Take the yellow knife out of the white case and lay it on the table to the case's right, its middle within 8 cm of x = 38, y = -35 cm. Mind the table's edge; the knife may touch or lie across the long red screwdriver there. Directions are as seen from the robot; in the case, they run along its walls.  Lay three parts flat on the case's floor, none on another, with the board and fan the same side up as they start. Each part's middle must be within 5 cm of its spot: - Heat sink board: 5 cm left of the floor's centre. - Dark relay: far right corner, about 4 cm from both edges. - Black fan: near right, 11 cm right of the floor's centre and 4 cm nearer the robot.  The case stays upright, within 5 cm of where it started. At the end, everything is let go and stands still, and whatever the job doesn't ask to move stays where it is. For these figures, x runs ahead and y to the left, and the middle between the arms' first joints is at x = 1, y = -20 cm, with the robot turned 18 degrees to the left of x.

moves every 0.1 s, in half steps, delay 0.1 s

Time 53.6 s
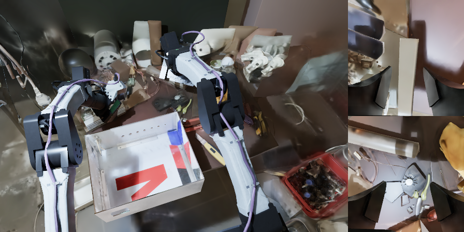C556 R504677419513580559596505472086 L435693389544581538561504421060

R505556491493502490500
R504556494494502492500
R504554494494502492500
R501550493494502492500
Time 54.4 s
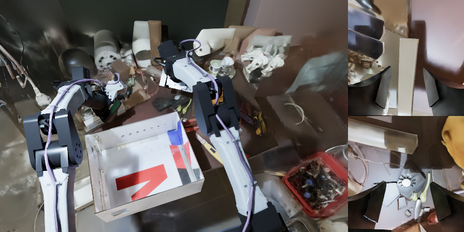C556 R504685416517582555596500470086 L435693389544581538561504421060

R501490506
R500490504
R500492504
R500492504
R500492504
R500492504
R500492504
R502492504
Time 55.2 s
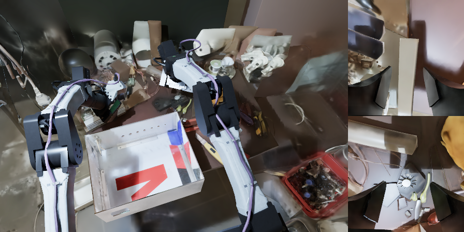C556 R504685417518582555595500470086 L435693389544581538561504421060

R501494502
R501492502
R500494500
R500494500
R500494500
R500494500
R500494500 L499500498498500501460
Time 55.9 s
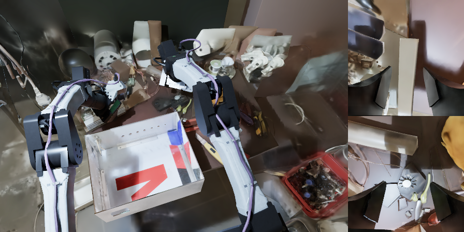C556 R504685417517581556595500470086 L435693389544581538561504421060

R499494498 L499500498498500501460
R499496498 L500500500500500500460
R500494500 L499498503501498502473
R500494500 L499498503500498500473
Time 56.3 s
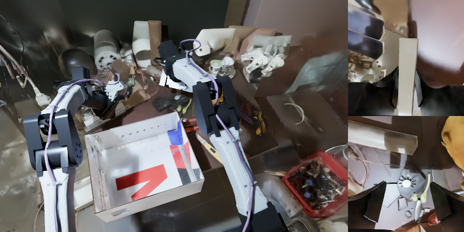C556 R504685417517581555595500470086 L435693389544581538560504420028

R498492501 L500500500500498500473
R498492501
R500494500
R500500500504504498500 L499484503503498501490
R499504498507510497500 L497468508505498502490
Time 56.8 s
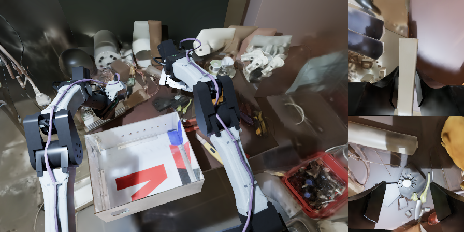C556 R504684417517581556595500470086 L435693389544581538560504420028

R500510500514524496500 L499440507507498501490
R497510503522532494500 L501412506512498501490
R491508504525534493500 L502384504514498502490
R491506504525534493500 L503356505517498503490
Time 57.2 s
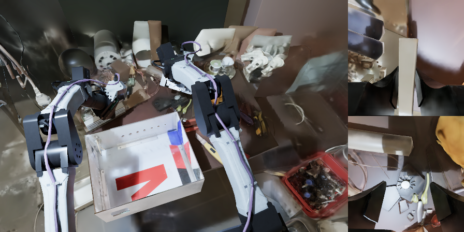C556 R505686416525578558592500461086 L435693388544582537560504420028

R495498509520526495500 L500360515519498502490
R503504507517526494500 L500338529529500504490
R509510505513520494500 L498348538531502505490
R506512504508514494500 L497358541531502505490
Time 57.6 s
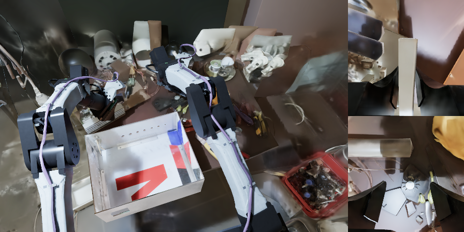C556 R504685417533572561587503450086 L436688383545583533562498421027

R501516502505508496500 L495372542531502505490
R497520499506512495500 L499352540534502506490
R497522499505510496500 L498352543536502506490
R495522498504508494500 L498354543536502506490
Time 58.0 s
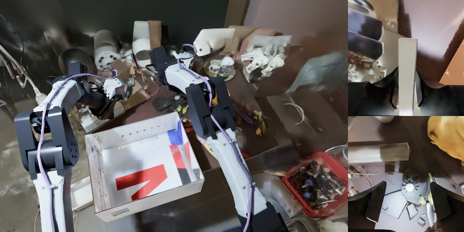C556 R505684417536570562584504446086 L436685382545583533562498421027

R497524497502504495500 L496364544536502506490
R497528499504510494500 L500350538536504506490
R499528498504510494500 L499360536533504505490
R499530498507514492500 L502336532536504506490
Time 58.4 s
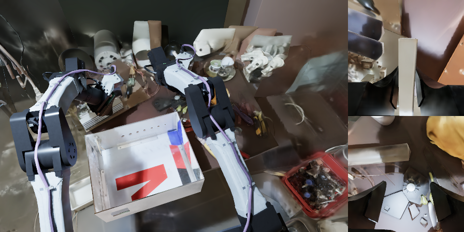C556 R504683418538568563582506443086 L436680383545582536562500422027

R499538494503512492500 L501342535536504506490
R499540494500508491500 L500350538536504506490
R502542495497506493500 L499364540536504506490
R503548492494504492500 L501374539534504506490
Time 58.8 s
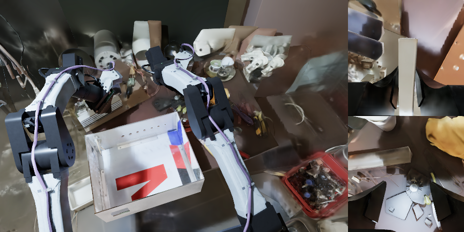C556 R504681419541565564580509440086 L436675383544582536562501422027

R506554489493506490500 L502346537537504505490
R506560484492506488500 L501346539538502507490
R507562481490504489500 L498352538537502505490
R506554480491504491500 L499340536537502505490
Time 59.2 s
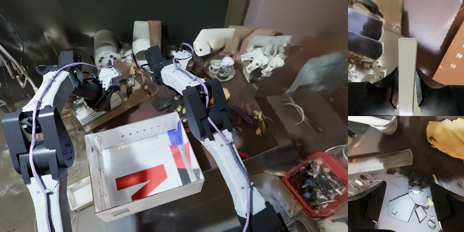C556 R503682419543563564578509439086 L436671383544581538562503422027

R506532489496506495500 L500332529535502504490
R504508498 L504348527533502505490
R500494504 L503360525533502505490
R500492504 L503376525530502504490
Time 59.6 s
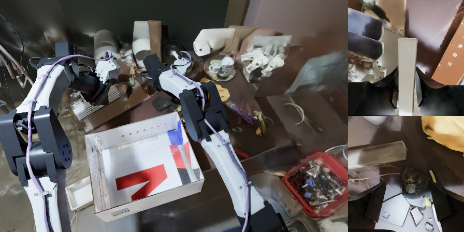C556 R504689417546564561577504437086 L436664384544580540562505422027

R499496503 L510366513530496504490
L520348500529490502490
L519354502530492504490
L530364497533484505490
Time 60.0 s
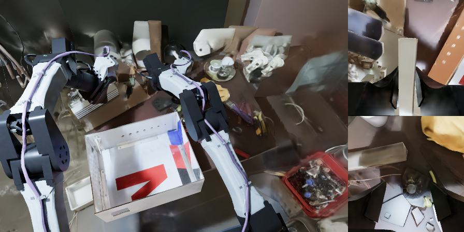C556 R504688417547564561577505436086 L437657381543580542565505424027

L538388491530476504490
L545420473523466502490
L547430478522458501490
L545432483528452503490
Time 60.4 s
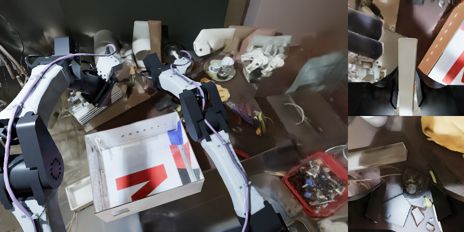C556 R504688417547564561577505436086 L444652372538581544573503432027

L542428487529448502490
L526420508535458504490
L525420511534456502490
L527426505534452502490
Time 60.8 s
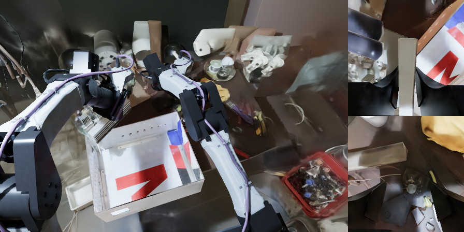C556 R504688417547564561577505436086 L453654361529584546585500447027

L520432504532458503490
L528436494529456500490
L534438493530452499490
L521438502529458502490
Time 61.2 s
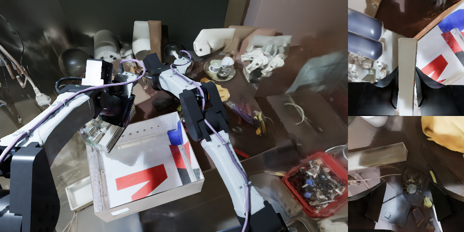C556 R504688417547564561577505436086 L459655354519585550593501463027

L528440494529456500490
L529444491529450500490
L519446493527456501490
L526450486526454499490
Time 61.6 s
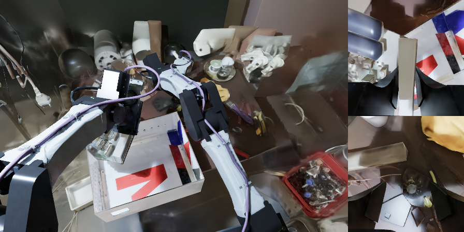C556 R504688417547564561577505436086 L464656348511585551597501478027

L527452483523448498490
L516454486524454500490
L519456484522456499490
L511460482520456500490
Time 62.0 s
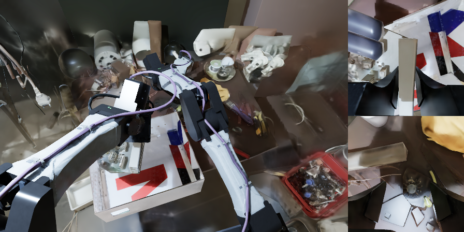C556 R504688417547564561577505436086 L473656341502585552600500497027

L508462479519456502490
L504464480517464503490
L500464485517468503490
L493464490517472503490
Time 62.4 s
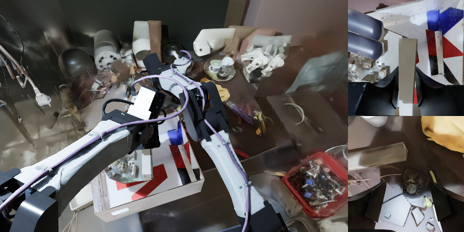C556 R504688417547564561577505436086 L478657336495585552599499512027

L491464491515474504490
L492464493516478506490
L492464493516480506490
L491464495516482506490
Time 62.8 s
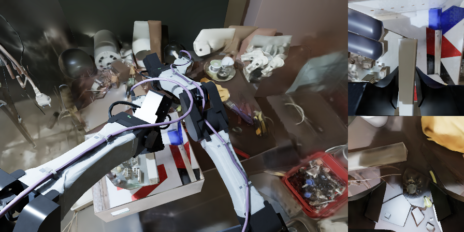C556 R504688417547564561577505436086 L479658334491586550598498520027

L489464496516484506490
L489464496516484506490
L487464500516488506490
L484464503516490506490
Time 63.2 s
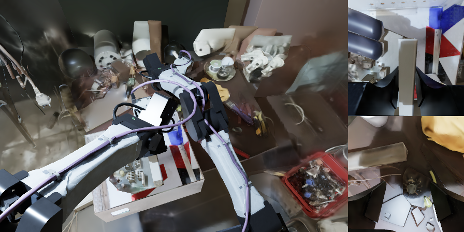C556 R504688417547564561577505436086 L481658332489586550597498526027

L483462506517492508490
L481462507517494508490
L481462507515494508490
L483464506515494508490
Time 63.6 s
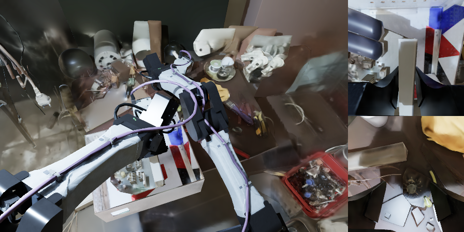C556 R504688417547564561577505436086 L481658331488586550596497527027

L484466508514496507490
L487478506511496506490
L491492504507498506490
L495502503
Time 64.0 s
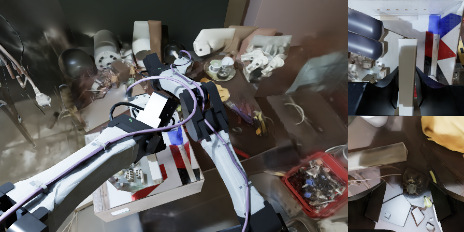C556 R504688417547564561577505436086 L479653332485582555596498529027

L499504503
L503502505
L504500505
L504500505
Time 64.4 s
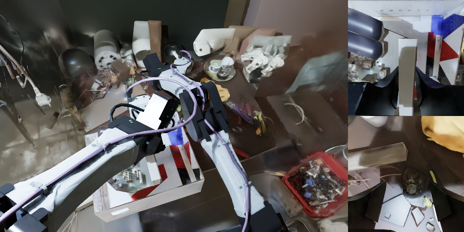C556 R504688417547564561577505436086 L478653332484582555596499529027

L504500505
L504500505
L504500505
hold
hold
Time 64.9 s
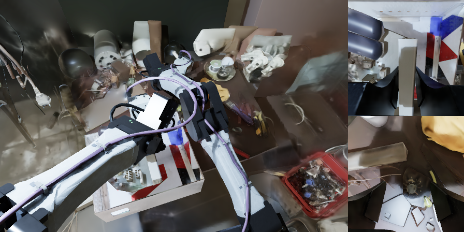C556 R504688417547564561577505436086 L479653332484582556596499529027

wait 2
R500508500497498499500 L506518504500500491490
R501516497496496500500 L511534506504500485490
R502524495492494502500 L517562508506500475490
R505536491489494501500 L524580509507502468490
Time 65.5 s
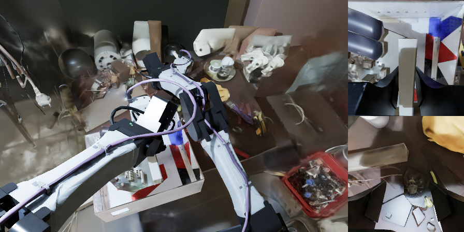C556 R504687418547563562577506436086 L479656332486581557596497529027

R504536489489494501500 L525556515508502470490
R507544486487496500500 L524556522508500474490
R510550484486496498500 L525564526508500479490
R509552482486496498500 L520572519505500482490
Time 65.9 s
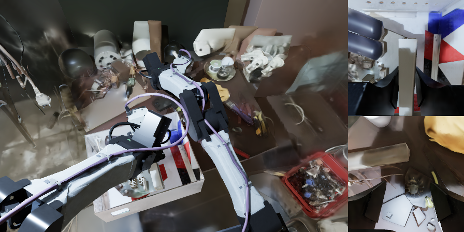C556 R503687418546564562578506437086 L480665331492581559595489528027

R509550482486496498500 L513586509500500487490
R508544485487498500500 L510586508499500489490
R508542485488498499500 L512566512501500488490
R510544484488498499500 L502554510501500493490
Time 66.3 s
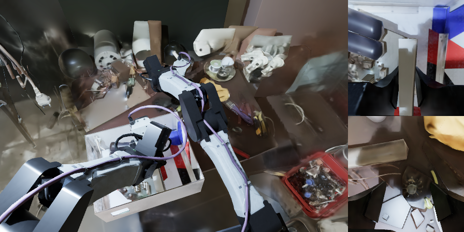C556 R504691417546565561578503438086 L481679332493580559595487528027

R510540484488498499500 L492544506501500497490
R510542484487498500500 L479540503497498503490
R511546482487498500500 L469542495494500511490
R509544482487498500500 L459542488492500517490
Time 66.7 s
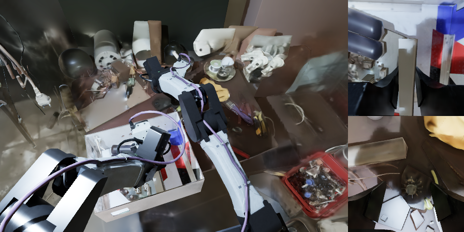C556 R504693417546565560578502438086 L480684332493580559595487529027

R510536484488498499500 L457540487493500519490
R509532487489498501500 L459536488492500517490
R509530487489498501500 L465534492493500514490
R509530487489498501500 L472534493494500511490
